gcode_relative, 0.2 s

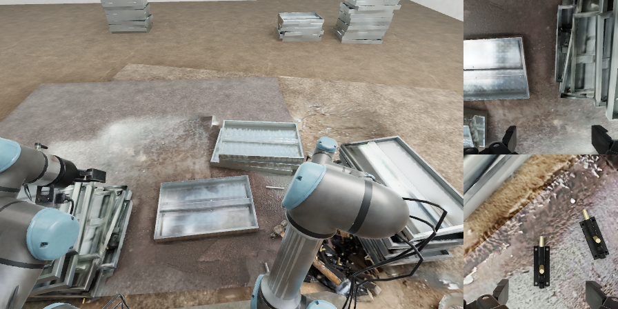R 549 -460 83, 2 1 -100, -75 67 -1, 88. L 376 363 449, 49 -1 -87, -1 100 -1, 88. Camera -71 -48 1001, 69 -4 -72, -6 -100 0

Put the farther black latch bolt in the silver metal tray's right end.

T1 G91 G1 X-0.2 Y-0.3 Z0.8 A-0.1 B0.1 C-0.3 S87.6
